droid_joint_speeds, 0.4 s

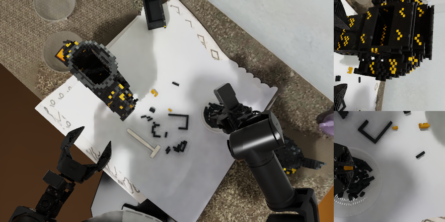R joints -41 -33 44 -108 -21 89 35, 448 -132 80, 13 29 -95, 78 -62 -8, 6. L joints 73 8 7 -148 9 -3 -6, 262 218 211, 94 -17 -28, -17 -98 2, 92. Camera 292 0 1112, 11 4 -99, 31 -95 0

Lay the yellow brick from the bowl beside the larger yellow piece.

[-0.24, 0.19, 0.24, 0.16, -0.19, 0.00, -0.19, 1.00, 0.00, 0.00, 0.00, 0.00, 0.00, 0.00, 0.00, 0.00]
